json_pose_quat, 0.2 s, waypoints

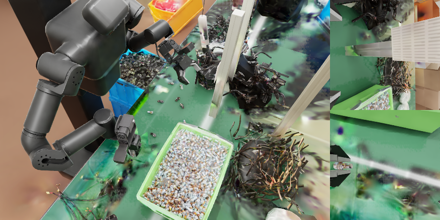R 229 -203 86, 6 1 -100, -97 -21 -6, 15. L 357 225 224, 80 -13 -59, -16 -99 0, 107. Camera 592 -646 1133, -25 55 -79, 91 42 0
{"right": {"position": [0.229, -0.203, 0.086], "rotation": [0.024, -0.778, 0.627, -0.022], "gripper": 0.015}, "left": {"position": [0.357, 0.225, 0.224], "rotation": [0.037, 0.889, -0.069, 0.451], "gripper": 0.107}}

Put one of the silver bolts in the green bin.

{"right": {"position": [0.277, -0.205, 0.125], "rotation": [0.039, -0.801, 0.594, -0.052], "gripper": 0.000}}
